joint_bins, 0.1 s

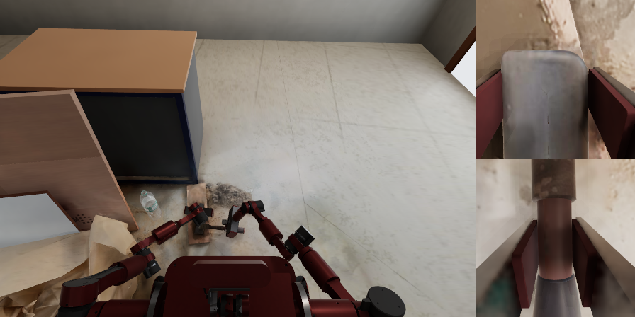R joints 153 -109 -133 -8 52 62 -67, 521 28 48, 3 34 -94, 99 -10 -1, 20. L joints -118 -96 145 -52 -5 59 -47, 617 180 40, 34 -5 -94, -10 -100 2, 49. Camera -80 -3 1425, 64 -2 -77, -1 -100 2

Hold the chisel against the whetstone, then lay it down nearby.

128 128 128 130 128 127 127 0 128 128 128 128 128 128 128 16
